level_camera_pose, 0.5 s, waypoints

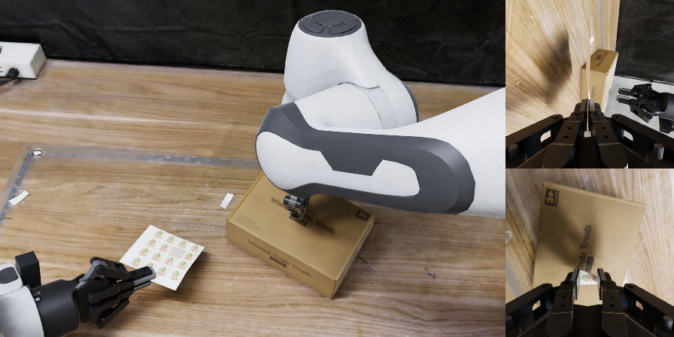R 76 674 451, -2 100 -5, -36 -6 -93, 21. L -166 712 340, 80 31 52, 15 -93 33, 2. Camera 794, 0 79 61, 100 0 0
R519668363498600495464494407021 L459678335580531552515407533002

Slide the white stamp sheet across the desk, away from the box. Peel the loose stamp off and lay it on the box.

R520670364500600499463499407009 L447679333581537545519410539000
